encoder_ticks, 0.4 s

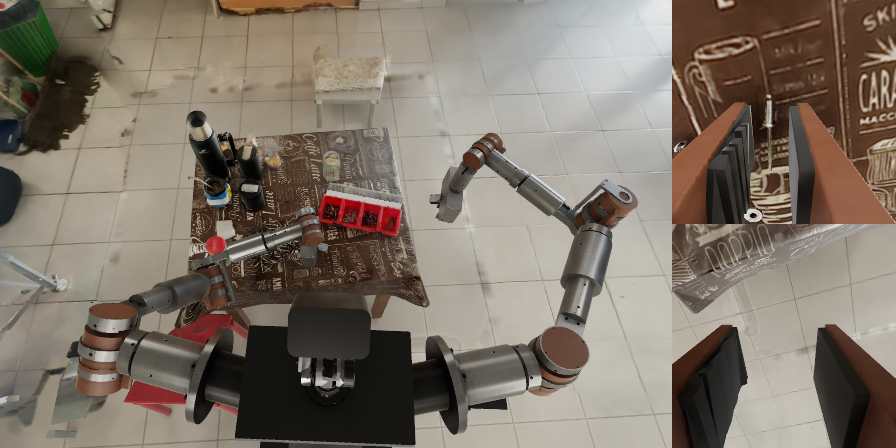R joints -12 49 12 -76 83 89 -35, 524 -337 183, 2 5 -100, 99 -17 1, 30. L joints -123 -98 147 -76 -25 97 22, 428 75 21, 0 -3 -100, -100 5 -1, 14. Camera -128 -4 1332, 46 0 -89, 3 -100 2
1915,2602,2190,1186,2992,3056,1652,30,650,934,3724,1181,1767,3153,2295,14

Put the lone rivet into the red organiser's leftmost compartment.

1915,2602,2190,1186,2992,3056,1652,30,652,935,3724,1186,1768,3144,2300,12
